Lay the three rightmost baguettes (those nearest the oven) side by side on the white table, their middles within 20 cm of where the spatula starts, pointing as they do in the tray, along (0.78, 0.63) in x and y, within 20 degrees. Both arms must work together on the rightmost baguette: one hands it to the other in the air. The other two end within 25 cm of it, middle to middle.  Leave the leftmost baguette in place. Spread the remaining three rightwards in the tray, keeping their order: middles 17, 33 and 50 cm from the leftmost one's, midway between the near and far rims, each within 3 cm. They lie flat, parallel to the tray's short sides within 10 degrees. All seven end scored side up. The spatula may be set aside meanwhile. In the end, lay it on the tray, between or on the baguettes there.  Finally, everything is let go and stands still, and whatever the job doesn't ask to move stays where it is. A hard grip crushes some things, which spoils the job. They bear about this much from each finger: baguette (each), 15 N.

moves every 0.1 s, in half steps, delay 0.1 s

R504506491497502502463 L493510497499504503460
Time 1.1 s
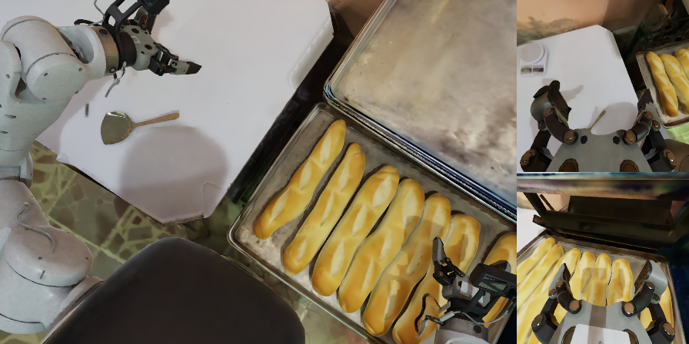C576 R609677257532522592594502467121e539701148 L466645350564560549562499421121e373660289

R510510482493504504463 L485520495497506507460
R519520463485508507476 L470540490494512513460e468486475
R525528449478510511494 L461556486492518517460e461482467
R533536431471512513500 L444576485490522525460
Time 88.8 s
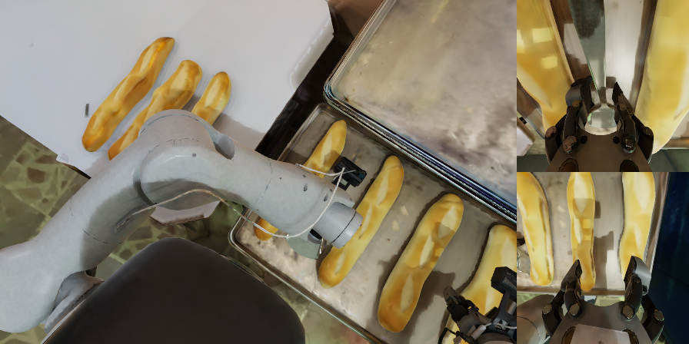C576 R608689227527586543583502444082e561587142 L547721281521596520579496438033e474609280

hold
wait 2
L499490498
L498482497
L497464495
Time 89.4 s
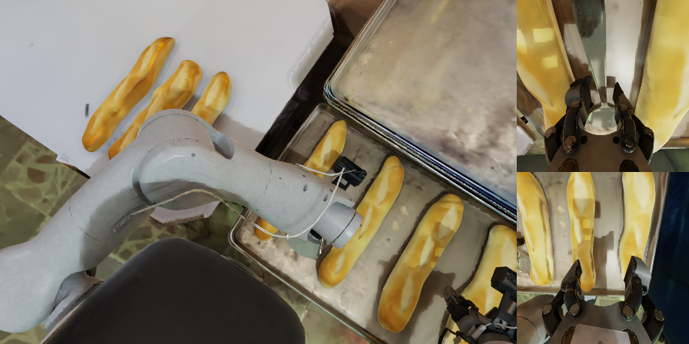C576 R608689227527586543583502444082e561587142 L546719281521596520579496438035e474608280

L495452491
L490436492
L484428493
L468430510503502498500
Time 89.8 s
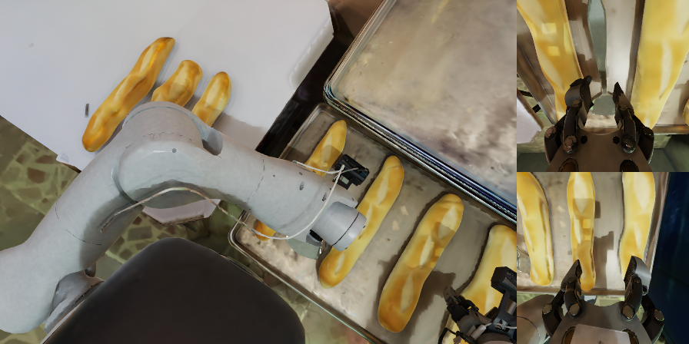C576 R608689227527586543583502444082e561587142 L544709280520596520579496438035e470600280

L451436523505502497500e448426492
L425446543506502494500e430420493
L408450561510502494500
L396454568510502494500
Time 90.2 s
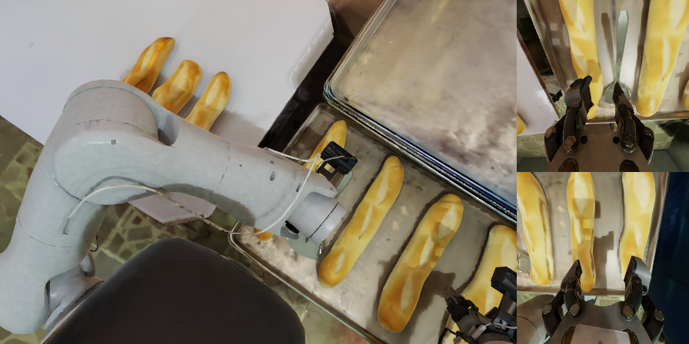C576 R608689227527586543583502444082e561587142 L533697285524594523577495437035e458587280

L397456565509504492500
L393456567510502494500
L395458566510502494500e384460498
L409462558508502493500
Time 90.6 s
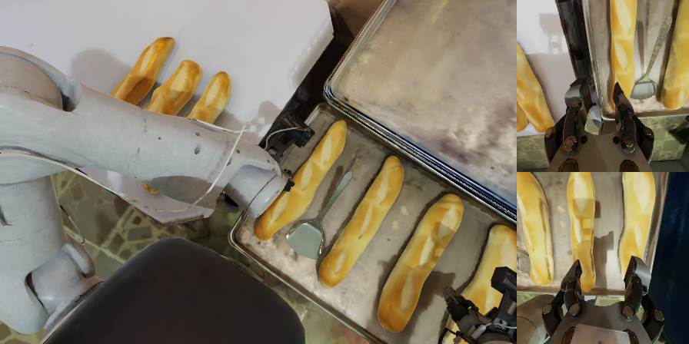C576 R608689227527586543583502444082e561587142 L510687301531590530575496434035e434576282

L418466550506502494500
L442476535
L461484524503500498500
L483492510
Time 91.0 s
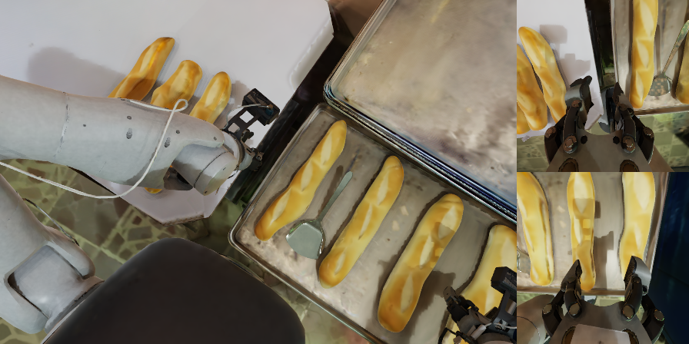C576 R608689227527586543583502444082e561587142 L498682308533589532574497433035e419573281

L494498501
hold
hold
hold
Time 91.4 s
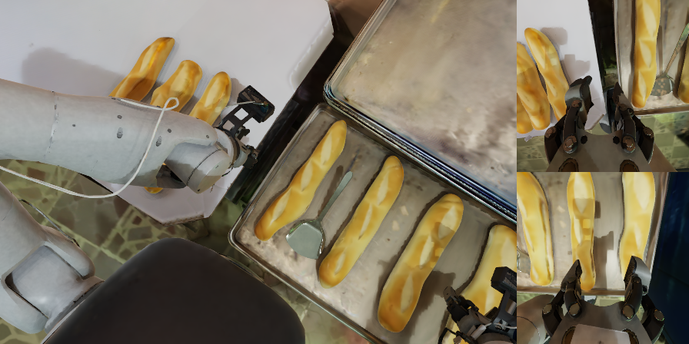C576 R608689227527586543583502444082e561587142 L496682309534588533574497433035e417573280

hold
hold
hold
hold
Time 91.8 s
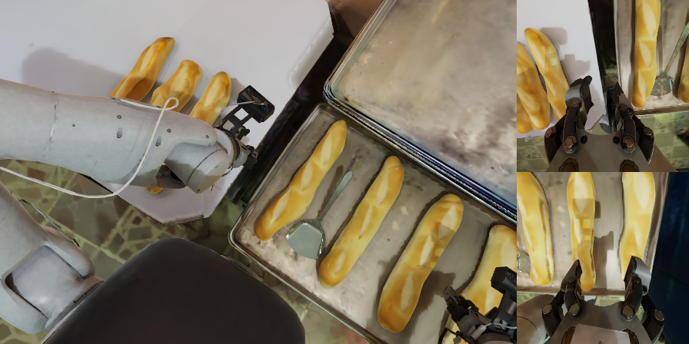C576 R608689227527586543583502444082e561587142 L496682309534588533574497433035e417573280

hold
hold
hold
hold
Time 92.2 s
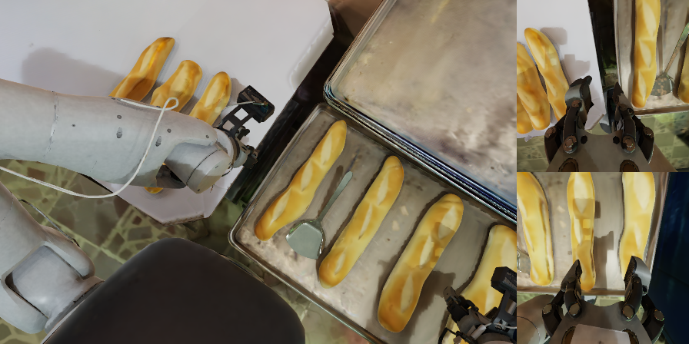C576 R608689227527586543583502444082e561587142 L496682309534588533574497433035e417573280

hold
hold
hold
hold
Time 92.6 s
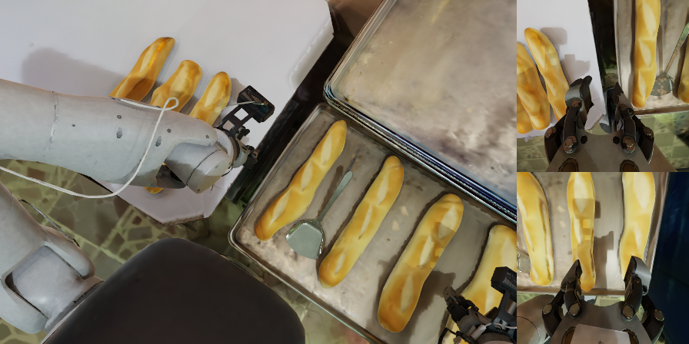C576 R608689227527586543583502444082e561587142 L496682309534588533574497433035e417573280

done
